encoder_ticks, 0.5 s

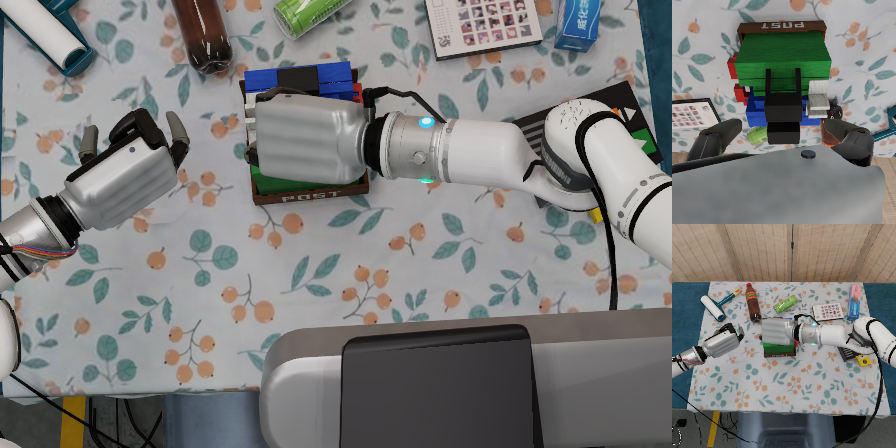R joints 78 -65 15 -74 46 -39 202, 459 10 257, 32 0 -95, 0 100 0, 75, tips -8 58 130, -8 150 137, -14 92 79, -32 91 75, -51 96 71. L joints -81 -82 64 -75 61 105 48, 498 195 229, 85 10 -52, 12 -99 1, 77, tips -4 51 136, -3 145 145, 8 87 85, 26 89 81, 44 95 78. Camera 203 -7 1102, 19 -1 -98, -8 -100 0
2935,1312,2219,1209,2575,1600,4343,75,-8,58,130,-8,150,137,-14,92,79,-32,91,75,-51,96,71,1126,1116,2782,1193,2746,3242,2597,77,-4,51,136,-3,145,145,8,87,85,26,89,81,44,95,78

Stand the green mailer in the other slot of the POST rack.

done
